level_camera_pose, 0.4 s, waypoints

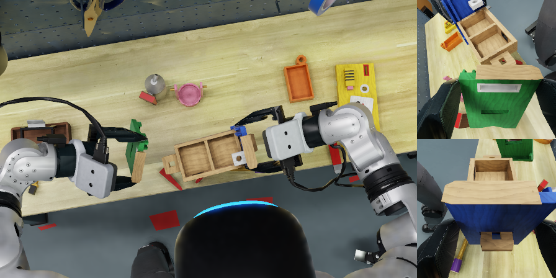R 62 899 141, -86 49 -12, -25 -21 94, 66. L -112 879 116, 85 51 8, -19 46 -87, 66. Camera 1029, 0 99 17, 100 0 0
R515725285414549488475479594066 L472720279585551508481546413066

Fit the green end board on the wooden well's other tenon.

R515725285414549488475479594025 L475719277593532520508535407025
